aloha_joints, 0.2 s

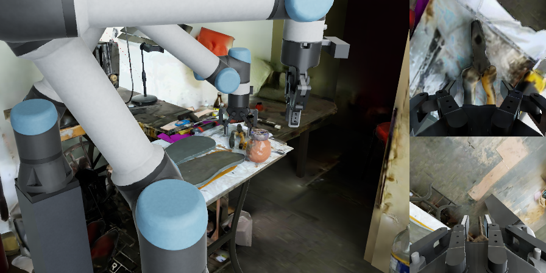R joints -204 -116 117 -88 -90 19, 322 -304 304, -4 1 -100, -68 -73 1, 26. L joints -206 -55 95 -130 -90 -63, 638 144 29, 0 0 -100, 61 -79 1, 69. Camera -329 -755 596, 61 68 -40, 74 -67 0
[-3.593, -0.961, 1.653, -2.264, -1.572, -1.108, 0.81, -3.563, -2.031, 2.036, -1.537, -1.575, 0.326, 0.31]

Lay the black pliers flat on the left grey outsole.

[-3.593, -0.957, 1.655, -2.269, -1.572, -1.108, 0.34, -3.563, -2.031, 2.036, -1.537, -1.575, 0.326, 0.31]
